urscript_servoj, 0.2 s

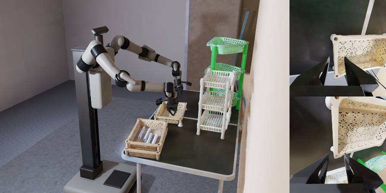R joints -47 8 -40 -58 -72 -64 -45, 512 25 103, 5 34 -94, -10 94 33, 42. L joints -44 53 -43 -72 92 62 9, 474 342 105, 19 -19 -96, 9 -97 21, 43. Camera 918 -1653 842, -32 88 -34, 94 34 0
servoj([-0.8164, 0.1381, -0.6999, -1.0149, -1.2607, -1.1167, -0.7803]) # right
rq_move(136) # right
servoj([-0.7700, 0.9177, -0.7436, -1.2512, 1.5978, 1.0775, 0.1580]) # left
rq_move(134) # left

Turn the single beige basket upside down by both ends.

servoj([-0.7895, 0.0563, -0.6481, -0.9205, -1.4337, -1.1249, -0.6849]) # right
servoj([-0.7494, 0.8575, -0.7304, -1.1829, 1.5755, 1.0495, 0.1721]) # left
rq_move(132) # left
